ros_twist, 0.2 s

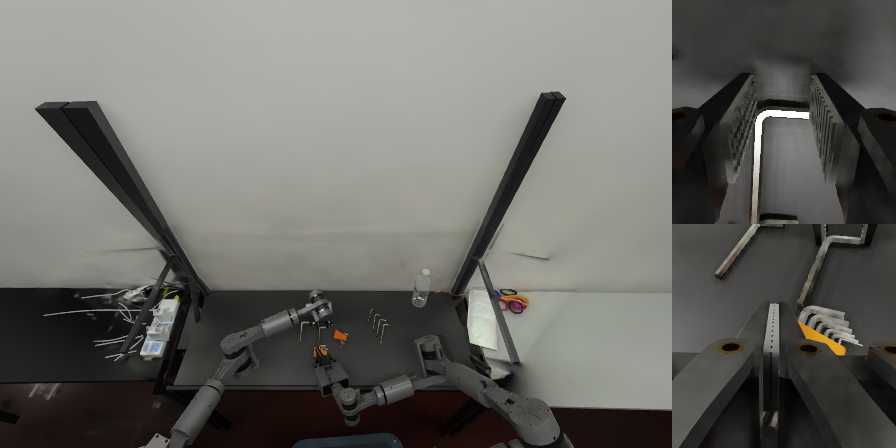R 412 83 27, 79 33 -52, 27 -94 -18, 0. L 530 63 19, 16 0 -99, 1 -100 1, 27. Camera -48 1 1213, 70 -2 -72, -6 -100 -3

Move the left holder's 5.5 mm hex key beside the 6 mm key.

right_twist: {linear: {x: 0.003, y: 0.002, z: 0.000}, angular: {x: 0.00, y: 0.00, z: 0.00}}
right_gripper: {position: 0.000}
left_twist: {linear: {x: 0.018, y: -0.003, z: 0.058}, angular: {x: 0.01, y: 0.00, z: 0.01}}
left_gripper: {position: 0.022}
